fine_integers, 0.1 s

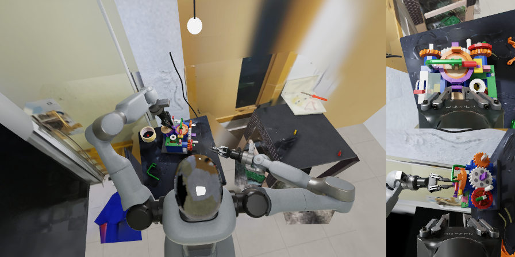R 361 -104 195, 46 88 -13, 7 -18 -98, 28. L 541 110 174, -5 -34 -94, -99 14 0, 22. Camera -173 16 1247, 54 -3 -84, -8 -100 -2
36085,-10373,19465,-17029,2849,-4641,2817,54053,10967,17416,18760,-21566,3342,2154

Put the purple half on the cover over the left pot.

36085,-10390,19439,-17033,2857,-4644,2780,54048,10968,17147,18714,-21615,3346,500
